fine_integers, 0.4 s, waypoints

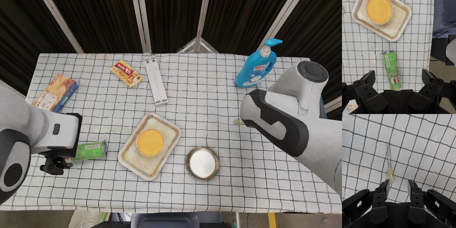R 495 -351 136, 1 -1 -100, -97 -24 -1, 34. L 333 249 308, -1 -1 -100, -100 0 1, 85. Camera 229 -25 863, 35 0 -94, 2 -100 0
49464,-35061,13641,-24724,19363,-163,3442,33295,24883,30832,22136,-22156,27,8497

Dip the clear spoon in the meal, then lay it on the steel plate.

54269,-37718,3323,-25588,18298,-25,2977,33295,24883,30832,22136,-22156,27,8498
